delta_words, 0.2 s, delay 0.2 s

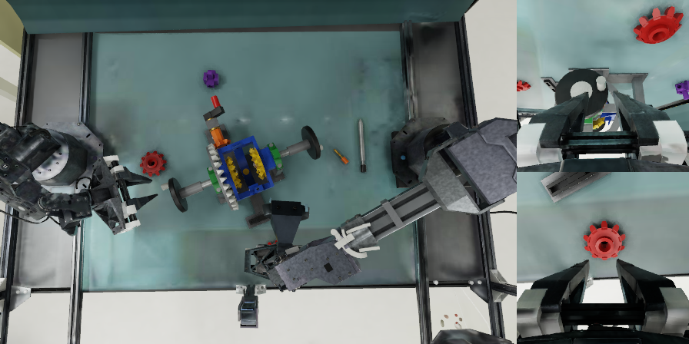R 57 716 -79, -2 100 -1, 100 2 -4, 35. L -230 679 72, 56 80 22, -37 1 93, 30. Camera 797, 2 99 16, 100 -2 0

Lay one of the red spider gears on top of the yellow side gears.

R right 1 down 9 near 1 tipaway 1 ccw 1 close 1 L right 0 tipaway 0 close 1
